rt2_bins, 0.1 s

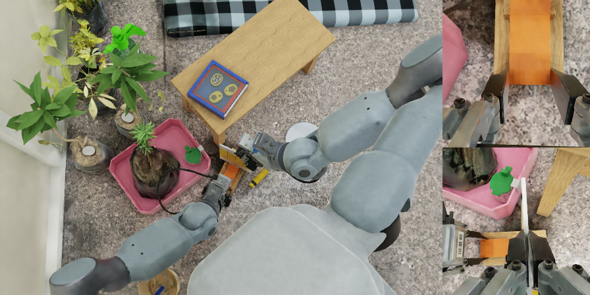R 301 -218 181, 52 22 -83, 39 -92 -1, 4. L 268 -142 27, 20 -47 -86, -92 -39 0, 36. Camera 96 18 1436, 19 -16 -97, -65 -76 0

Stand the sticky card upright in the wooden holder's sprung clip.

0 128 128 128 128 128 128 255 128 128 128 128 128 128 195
